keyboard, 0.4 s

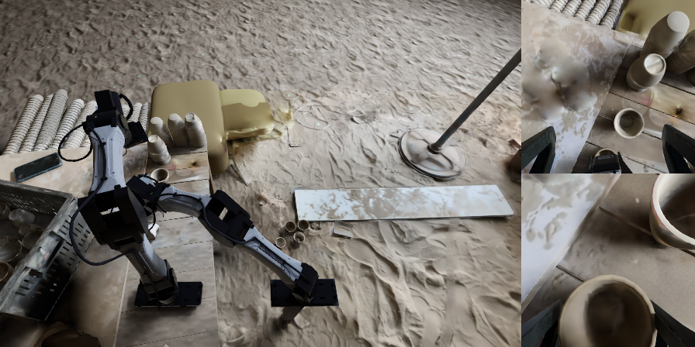R -378 912 503, -36 82 45, 78 0 62, 66. L -422 686 596, -29 83 47, 86 0 52, 85. Camera 1427, 2 82 57, 100 -2 0

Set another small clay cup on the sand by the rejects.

R> r1 w1 x8
